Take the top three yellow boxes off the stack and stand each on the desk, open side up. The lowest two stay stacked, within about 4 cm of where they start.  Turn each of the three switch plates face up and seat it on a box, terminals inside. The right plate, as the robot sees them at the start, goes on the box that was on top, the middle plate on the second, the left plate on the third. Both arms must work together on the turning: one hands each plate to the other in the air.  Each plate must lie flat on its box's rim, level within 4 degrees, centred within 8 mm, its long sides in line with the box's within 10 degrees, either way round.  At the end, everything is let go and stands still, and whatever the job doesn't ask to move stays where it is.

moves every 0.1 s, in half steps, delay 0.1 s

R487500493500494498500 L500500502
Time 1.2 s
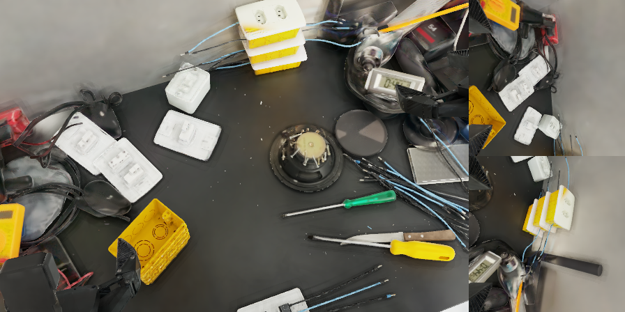C566 R572661360452559565582503558108e615647247 L449661289483560578598499522108e469646169

R474502486500488498500 L498500502
R453502473501478494500 L495500503
R441504464500472492500 L495500505500498500500e474492496
R449502470499476494500 L495500503e467488492
R449502472499476494494 L489500504
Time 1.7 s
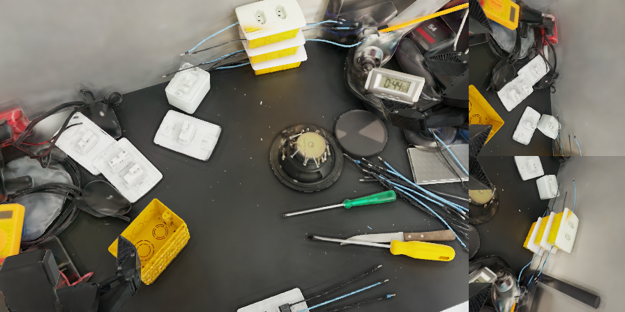C566 R563661355445561557572500569108e619645248 L449660290483559579598499522108e467645170

R440502466502472492494 L491502504500498500500
R444502469501474494494 L490500506
R444504467499474494494 L490498508500496500495e468488497
R438502465500470492500 L490498510500496500495e459486499
R444500469501472494500 L486500507500498502495
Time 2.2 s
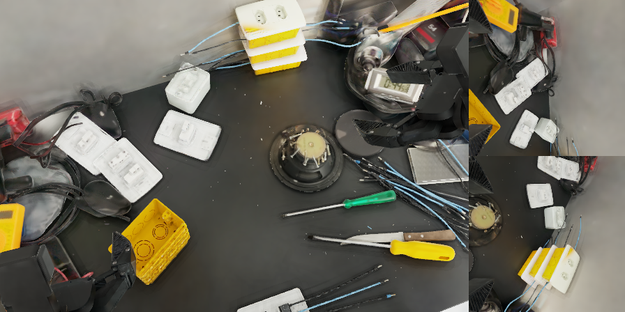C566 R550662347437564544555496583101e624642252 L447660291481559578597499524107e462644170

R444502469501474494500 L490500508500498500495
R440504466500472492500 L487498511502496500500
R444502469502474492500 L489498512e476494505
R445500471501474494494 L489498512500496500495e472492506
R438502465499470494494 L485500513500496500500
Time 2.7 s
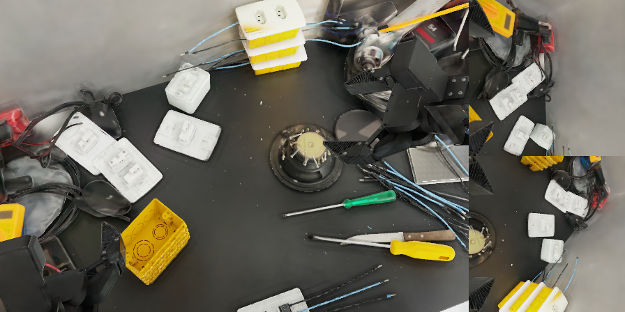C566 R536662339433568529534493594100e626638261 L444660294479559578596499527102e457643171

R445502471501474494495 L487498513500496500500
R445502469502474492494 L485498513500496500495
R441502464502470492500 L484498515502496500500e483498512
R447500472502474492500 L485498513502496500500e480494508
R447502473502474492500 L487500513500496500495
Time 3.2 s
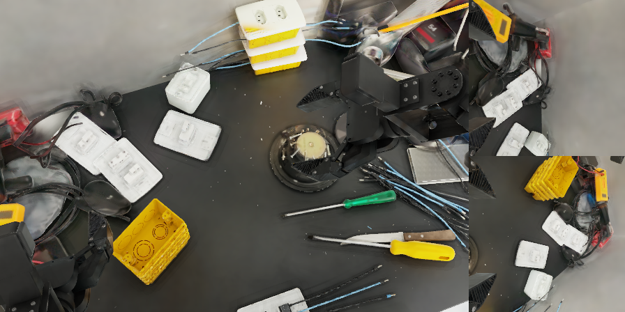C566 R521663331431572513510492599092e624634272 L440660297475559577595499531096e454643174

R441502470502470492500 L484498515500494500495
R449500474501474494500 L487498513
R449500474502474492500 L486498515500496500495e487498513
R440502468502468492500 L482498516500494500500e484498517
R452500475503476495500 L487498513
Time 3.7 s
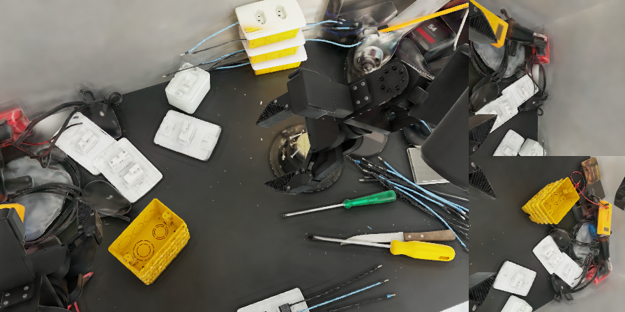C566 R508663323435576497485492599091e618629283 L436659300472559576594500535090e452643178

R454502477501476494500 L487498513502496500495
R444506469500466492500 L482498516502494500495
R457502480501476494500 L487498511
R457502480503476495500 L489496512500498500495
R447506470502468492500 L487498513500496500500
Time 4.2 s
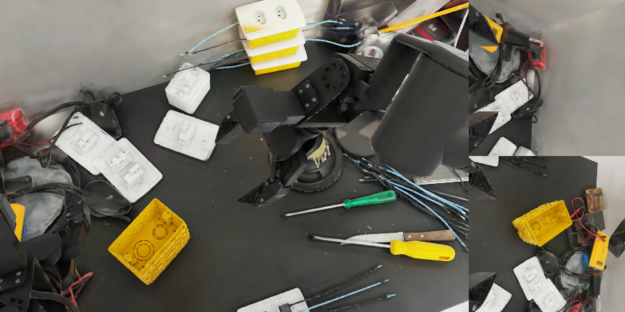C566 R496664316442579483462492592091e607625293 L432659303469558575592500538084e451644181

R458502476501476494500 L489498512
R457502480501478494500 L492500508
R447506473502470492500 L490498510500496500500
R456502478501476494500 L490498508
R459502480502476492500 L496498509e491496504
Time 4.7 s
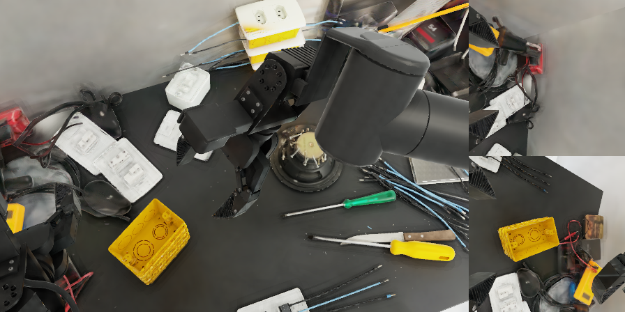C566 R484665309452582470441495581091e594621299 L429658305466558574591500541082e450645185

R454504475502472492500 L494500507500498500500e489496502
R454502475501476494500 L492500506
R467504484501482494500 L497500505502500500495
R470504487501484496500 L497498503502500500495
R473502486501484496500 L498502502
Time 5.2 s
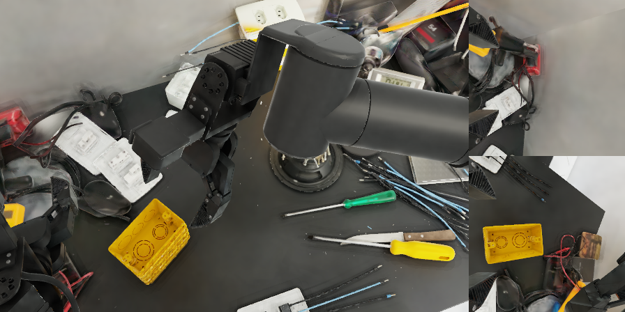C566 R475666304463585462426498568091e581617301 L428658307465557574591500542080e449644186

R480502489501486496500
R481502492502490498500
R487502495502494498500e484482507 L498498502
R489502493500494498500e484480509
R491500496500492498500 L498500502500498500500
